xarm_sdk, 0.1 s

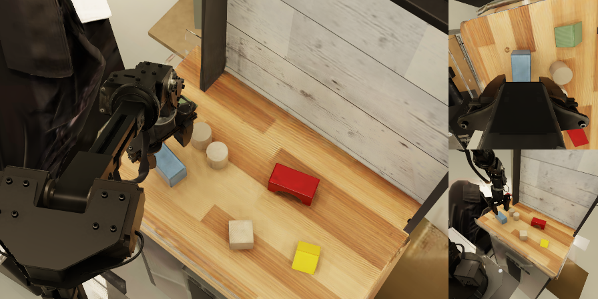R 248 133 61, -2 -1 -100, 98 -21 -2, 45. Camera 11 -147 849, 32 25 -91, 62 -79 0
arm.set_servo_cartesian([248.1, 132.6, 61.0, -178.7, 0.7, 77.6])
arm.set_gripper_position(685)

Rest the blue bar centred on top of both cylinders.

arm.set_servo_cartesian([245.8, 133.6, 55.0, -179.1, 0.8, 78.0])
arm.set_gripper_position(705)
